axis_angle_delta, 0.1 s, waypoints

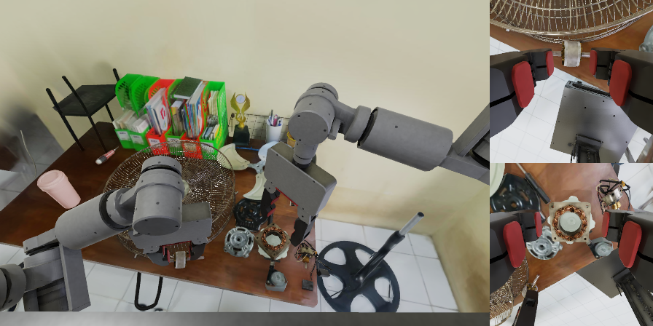R 533 -117 136, 2 5 -100, -75 -66 -4, 106. L 456 207 83, 13 15 -98, 21 -97 -13, 72. Base. Camera 133 -3 799, 72 1 -70, 0 -100 0

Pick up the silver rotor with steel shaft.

right position: 0.0 0.0 0.0; rotation: -0.91 -0.24 0.34 0.2; gripper: 10.6
left position: 0.3 -0.3 -0.5; rotation: 0.89 0.17 0.41 1.0; gripper: 7.6
base: 0.0 0.0 0.1
